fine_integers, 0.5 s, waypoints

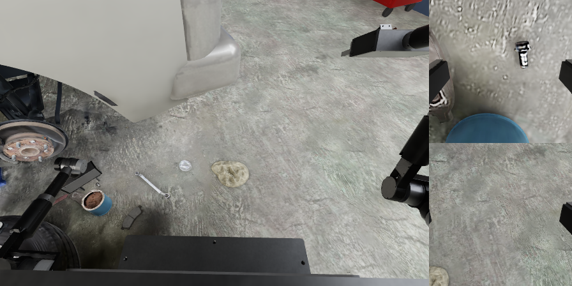R 719 -420 666, 76 0 -65, 0 -100 1, 82. L 558 619 59, 16 16 -97, 69 -73 -1, 71. Base. Camera 149 -2 1003, 58 1 -81, 2 -100 0
71861,-42037,66611,28471,65,13189,8197,55753,61851,5933,-28191,-11200,-3199,7084,0,0,0

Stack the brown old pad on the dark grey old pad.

71850,-42025,66621,28464,76,13211,8197,50441,67844,3836,-26037,-15757,-1969,7172,0,0,-13
